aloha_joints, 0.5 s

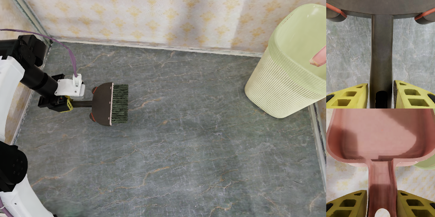R joints -18 100 117 -45 -28 115, 486 -370 398, 89 21 -41, -46 54 -71, 24. L joints 14 122 117 -89 14 94, 391 329 130, -4 -26 -97, -99 -14 8, 23. Camera 142 -1 757, 39 4 -92, 9 -100 0
[0.244, 2.137, 2.046, -1.558, 0.250, 1.635, 0.25, -0.306, 1.750, 2.046, -0.777, -0.486, 2.006, 0.26]

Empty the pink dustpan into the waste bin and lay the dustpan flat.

[0.244, 2.137, 2.048, -1.558, 0.250, 1.635, 0.00, -0.306, 1.739, 2.060, -0.710, -0.433, 2.020, 0.00]
